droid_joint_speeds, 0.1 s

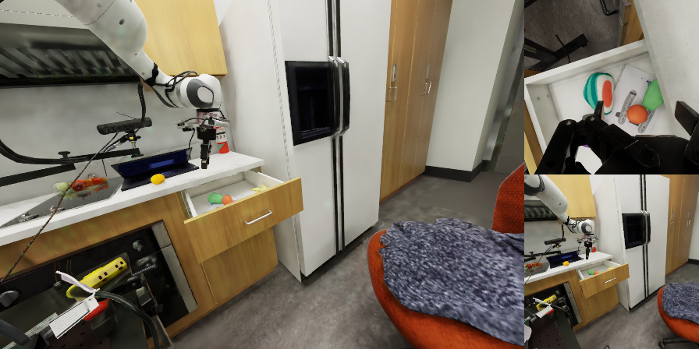R joints 13 26 14 -99 8 115 54, 536 307 202, -25 15 -96, 52 85 0, 87. Camera 252 -374 355, 62 72 -31, 71 -69 -16

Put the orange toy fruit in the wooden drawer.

[0.21, 0.13, -0.02, 0.34, -0.09, -0.18, 0.44, 0.00]
